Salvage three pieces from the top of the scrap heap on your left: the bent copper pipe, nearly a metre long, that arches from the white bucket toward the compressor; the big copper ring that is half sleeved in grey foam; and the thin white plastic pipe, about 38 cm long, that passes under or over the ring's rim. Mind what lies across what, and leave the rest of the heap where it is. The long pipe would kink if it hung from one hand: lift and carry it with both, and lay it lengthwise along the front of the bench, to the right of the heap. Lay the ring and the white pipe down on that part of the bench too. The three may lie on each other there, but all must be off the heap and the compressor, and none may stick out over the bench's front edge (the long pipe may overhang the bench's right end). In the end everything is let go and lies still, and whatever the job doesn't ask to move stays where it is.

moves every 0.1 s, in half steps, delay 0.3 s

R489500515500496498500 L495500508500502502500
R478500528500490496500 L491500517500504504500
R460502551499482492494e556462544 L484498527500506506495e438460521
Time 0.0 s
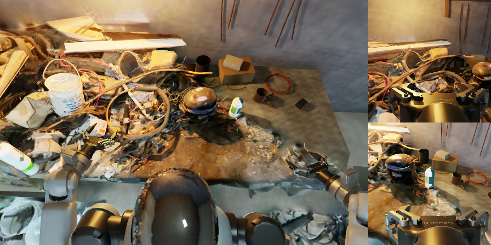C560 R615714335473556578594498534102e608681193 L418714370530526592595501468102e396722215

R449502566499478490494e571452562 L481498534501506508495e426448524
R435506582497472486490 L471504541499508512492
R428504596497468484493 L468502549499510512494
R420504605499466484490 L463500559501512514491e425446562
R421504607499468482493 L459502566501514516493e423434567
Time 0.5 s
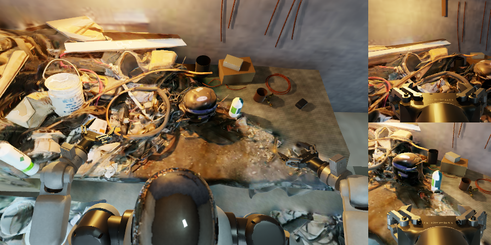C560 R607715347466558574588492546097e618675204 L415713376533527590593507464098e385715221

R421504607498470480490e559466654 L454510570499514516489
R421502609500472480493e543468657 L450508574499512516492
R423504607502474480489 L448510575498512518489
R421504609504476478492 L448512575498514518492
R421502609504480476490 L448520575498512518488
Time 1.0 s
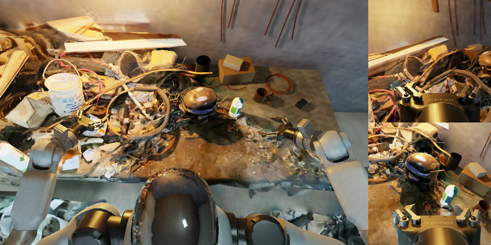C560 R586715374457566562570480569083e636668239 L407713392541531586586519452084e368702238

R421502609504480478493 L446528573496508518492
R421498611508482477490 L449538568493508517489
R423500611508484475493 L449542568491508517492
R421502609508486473490e443458637 L443548567492506521489
R421502611510488473493e431452630 L439550565494506525492e539362631
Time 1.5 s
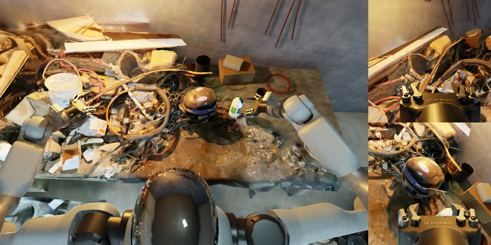C560 R566717401460573556549465580069e636663279 L398716411546539580575531441069e357680261

R425500611514490471490 L449558560494508525489
R427502610514492473493 L453552562494508523492
R425504611516492473490 L469546561496510522489
R425506613516494471493e390466599 L479550556496512522492
R432526604513496467489e379472590 L492550543496512518491
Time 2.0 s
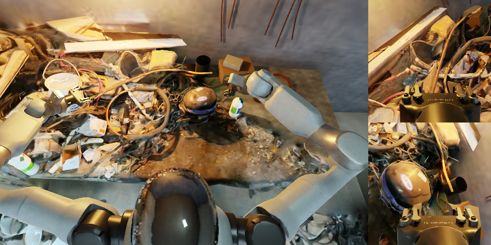C560 R546717429472575559529448580055e620654312 L388727428545551573563540434053e362646291

R444532605515496465492 L499544536497512516494
R469548581512498471491 L502536524497510514494
R487562559508500475495 L503528518497508510500
R501552538504502482500 L505520514499508506500
R500538524501502488500e455504518 L503518512499506506500
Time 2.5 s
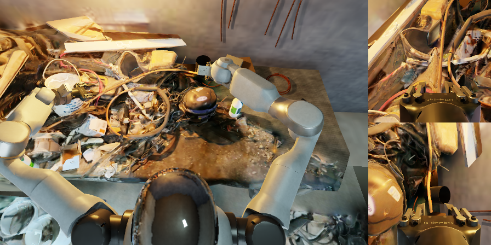C560 R529722455489572568507432573041e593650334 L386739439543561566548547426040e373646312

R505516514e477494508 L499508506
R504502506
R502494504
R502496502
R500498502
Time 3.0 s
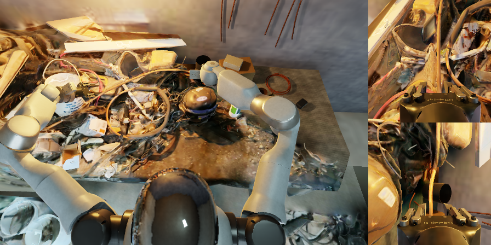C560 R528732462498571570499430571037e581653341 L387743441543564563542548423038e377648318

hold
R501512510 L507514507
R499526518 L515526515
R500544524500500500493 L526540522500500500493
R500552530500500500493 L526544528502500500493
R504548530500500500494 L524542526500500500494
R504540530 L518534525
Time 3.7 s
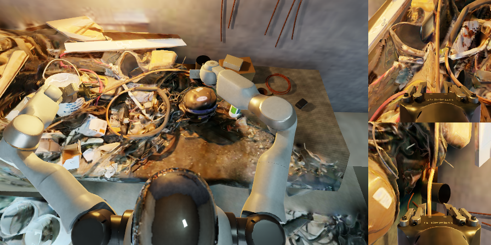C560 R528735465497571570499430571036e579655342 L389747443543564563542548423037e379651320

R504526524 L514520523
R501520518 L510516519
R503512510500500500470 L505506512502500500470
R502512502500500500470 L502502504502500500470
R502506498500500500481 L500500500500500500481
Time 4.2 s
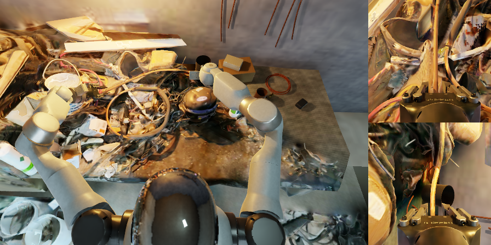C560 R527743472497571571499429571030e572662344 L394756449543564563542548423030e384658327

R502500500500500500490 L496498504500498500489
R502500500500500500490e496492500 L496498504500498500489
R502500500500500500490 L496498504500498500489
L496498502
L496498502
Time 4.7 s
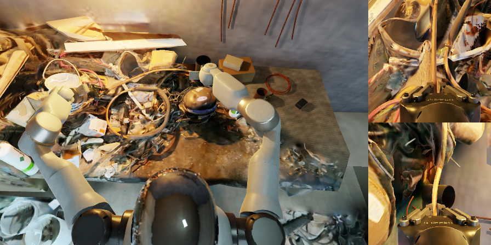C560 R527745473496571571500429571010e571663344 L395756449544564563541548422012e385659328

L496498502
L496498502
L496498502
L496498502
L496498502
L496498502
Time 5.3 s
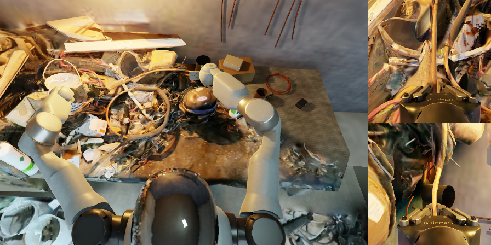C560 R527745473496571571499429571010e570662344 L395757450544564563541548422012e385659328

R503484494 L496480502
R505466486500502498490 L498462500502502500490
R504444480500504500490 L500440498
R504436474500506500490 L498434494500504500490
R508432471 L501432494500506500490
R506430473500504500490 L501434494
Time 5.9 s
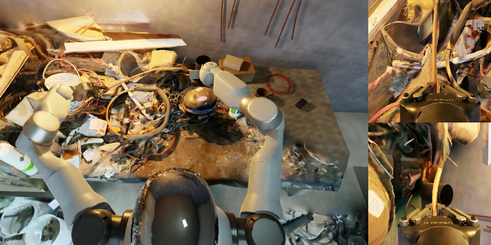C560 R528740471498571571500429571010e573659344 L396752450544564563541548422012e385656327

R504446478 L501450492500504500490
R503458484 L499464492
R501480490 L497486492
R500490498e498488498 L498496496
L498504496
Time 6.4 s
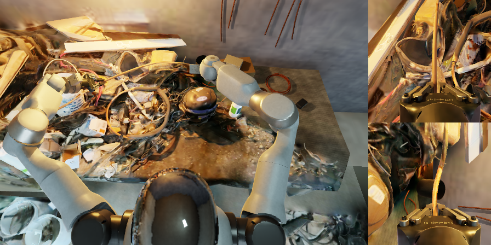C560 R530725465501571571502429571010e578648341 L396736449546564562538549421011e382648323

L498504496
L498504496
L498504496
L498504496
L498502496
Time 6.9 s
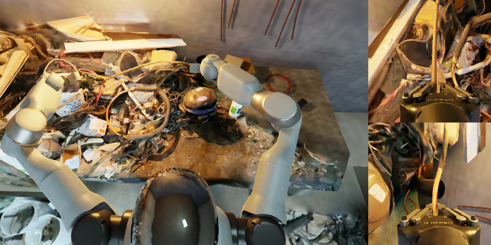C560 R530724464500571570502430571010e580646339 L396734448547564561538549421011e382646322

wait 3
R515498489500502500490 L511498491
R528498478498502502490 L525496482496502500490
R551500460496504502490 L548492468494502500490
R564498447494504502490 L561490459494504500490
R581498433492504501490e570458452 L580488445494504500490
R592500422492506501490e573452442 L589488436492504501490
R602502419492506501490 L599488434492506501490
R604508417490506501490 L599494436492506501490
